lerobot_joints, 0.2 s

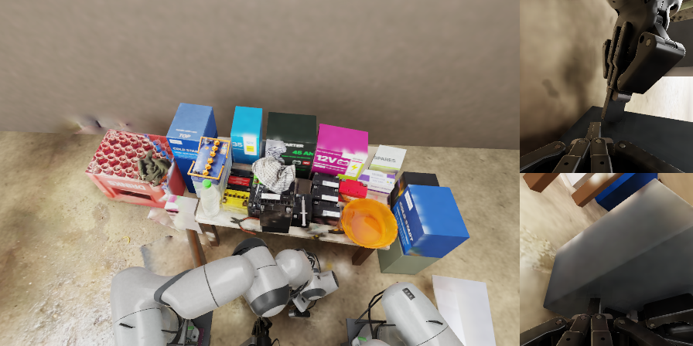R joints 120 92 -10 -90 -66 116 121, 124 57 63, 96 12 -26, 28 -53 80, 0. L joints -65 86 -4 -76 10 107 93, 150 30 61, -23 77 -59, -10 58 81, 0. Camera -87 36 1490, 55 4 -83, 6 -100 -1
{"right_j1.pos": 119.8, "right_j2.pos": 91.9, "right_j3.pos": -10.3, "right_j4.pos": -90.5, "right_j5.pos": -66.2, "right_j6.pos": 115.6, "right_j7.pos": 120.7, "right_grip.pos": 0, "left_j1.pos": -64.6, "left_j2.pos": 85.9, "left_j3.pos": -3.8, "left_j4.pos": -75.7, "left_j5.pos": 9.7, "left_j6.pos": 107.5, "left_j7.pos": 92.5, "left_grip.pos": 0}

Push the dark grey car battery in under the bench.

{"right_j1.pos": 119.4, "right_j2.pos": 93.1, "right_j3.pos": -11.8, "right_j4.pos": -88.6, "right_j5.pos": -67.7, "right_j6.pos": 114.9, "right_j7.pos": 120.8, "right_grip.pos": 0, "left_j1.pos": -65.3, "left_j2.pos": 83.9, "left_j3.pos": -2.3, "left_j4.pos": -80.1, "left_j5.pos": 11.6, "left_j6.pos": 111.2, "left_j7.pos": 92.3, "left_grip.pos": 0}
